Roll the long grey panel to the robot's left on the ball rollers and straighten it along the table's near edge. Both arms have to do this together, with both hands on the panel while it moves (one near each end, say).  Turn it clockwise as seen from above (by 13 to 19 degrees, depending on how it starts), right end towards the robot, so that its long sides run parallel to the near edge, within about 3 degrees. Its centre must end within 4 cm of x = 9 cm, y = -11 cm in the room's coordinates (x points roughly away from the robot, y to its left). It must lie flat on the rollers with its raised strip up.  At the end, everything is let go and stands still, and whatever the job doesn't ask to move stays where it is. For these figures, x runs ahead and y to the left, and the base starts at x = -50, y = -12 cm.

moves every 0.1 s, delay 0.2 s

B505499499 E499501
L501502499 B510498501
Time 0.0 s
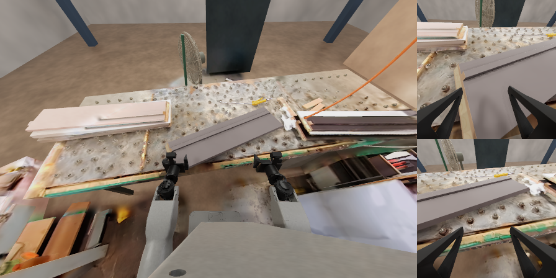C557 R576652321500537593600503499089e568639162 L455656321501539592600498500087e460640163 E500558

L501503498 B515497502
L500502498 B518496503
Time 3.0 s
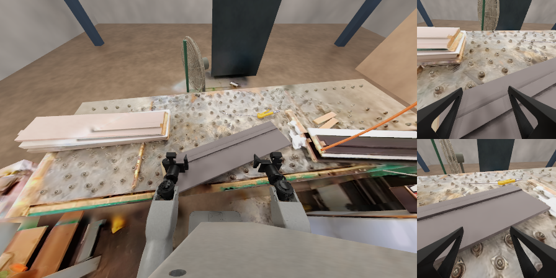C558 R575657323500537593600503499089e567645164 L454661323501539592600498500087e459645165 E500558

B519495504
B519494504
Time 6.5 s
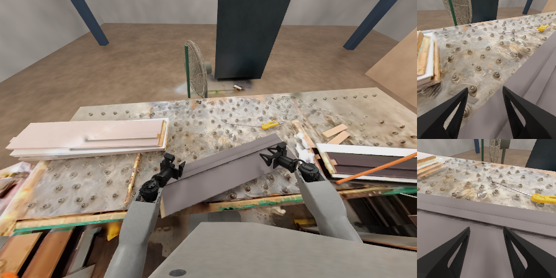C558 R582654331445550567579504561063e620635186 L459654314535550579592498461066e432635163 E500558

R511500511498481495500 L500498490497512503500
R511498512499481495500 L501498491497512503500
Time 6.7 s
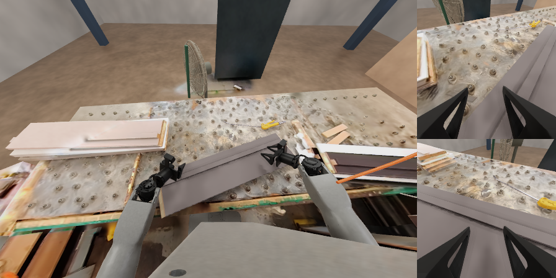C558 R582655331439551560572504570063e626632191 L459655312539552576589498455066e428634163 E500558

R511497512499481496500 L501499490497512503500
R511497513499482496500 L501499490497512503500
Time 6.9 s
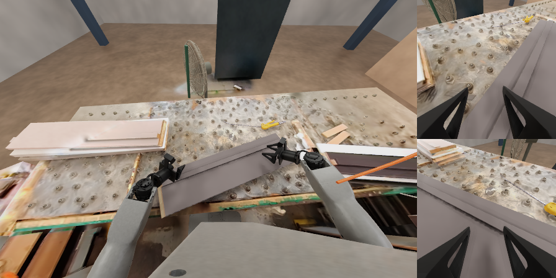C558 R584655333431555547558504581063e635628200 L460654310546555570584499446066e420631165 E500558

R511497513500482495500 L500499490498512503500
R512496513500481495500 L500500491498512503500
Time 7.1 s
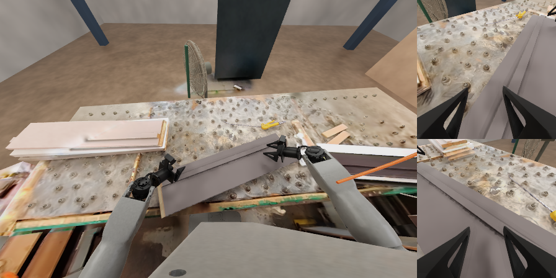C558 R585656334426556537547504588063e640624207 L461654308551558564579499439066e414629166 E500558

R512495513500481495500 L501501491498512503500e466483512
R513495515501482495500 L501500491498512504500e466482513
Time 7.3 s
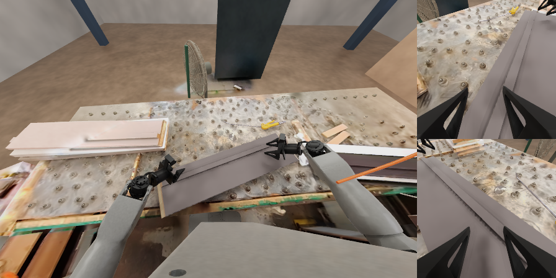C558 R585656335424558528537504593063e643622212 L461654306554559560575499434066e409626167 E500558

R512495515502482495500 L501501490497513504500
R511495515502482495500 L501501490498512504500
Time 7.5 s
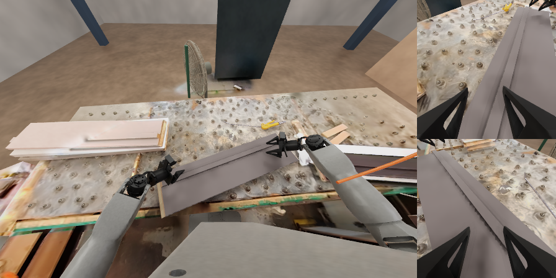C558 R587656336422560517524504597063e645619220 L461653305557561555570500428066e403623169 E500558

R510495514502481496500 L501501491498512504500
R510495514502481496500 L502501490498512503500
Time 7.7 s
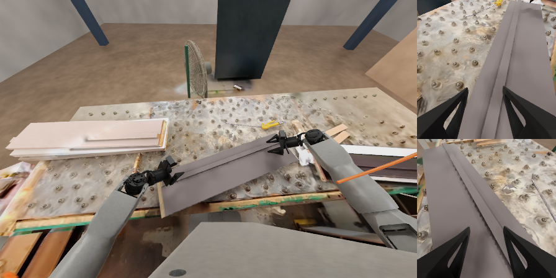C558 R589656338423563504508503600063e646617229 L462654302561564547561500421066e396619172 E500558

R510495515502482496500 L501501491499513504500
R508495516503482496500e501483538 L500501492500512504500
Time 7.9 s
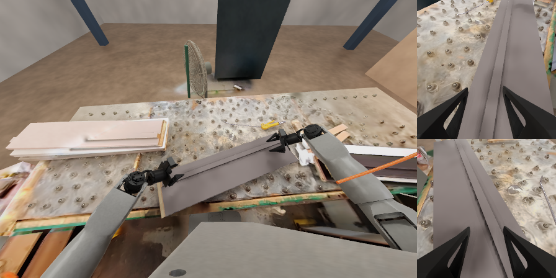C558 R591656339424565496497502600063e646616234 L462654300563565542556499417066e393617174 E500558

R506495515503482497500e502480537 L501501492499512504500
R508499511502483497500e502481532 L500504494499510504500
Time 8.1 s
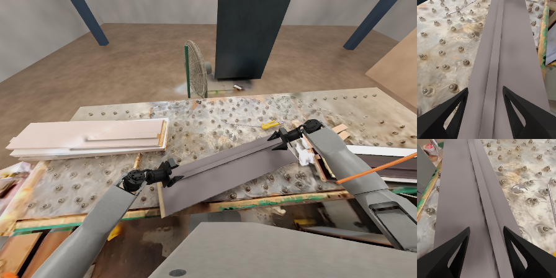C558 R593656342428568485481502598063e645613242 L463654298565568535547500412066e388614178 E500558

R512501512503486497500e501484527 L500507495500508503500
R508502511503493498500 L499509498500504502500
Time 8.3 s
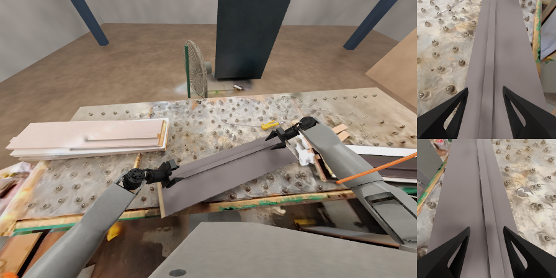C558 R592657342430568478472502596063e645611247 L463654296566569530542500409066e385612180 E500558

R503503506 L500510499
R501508500e506491503 L500509500
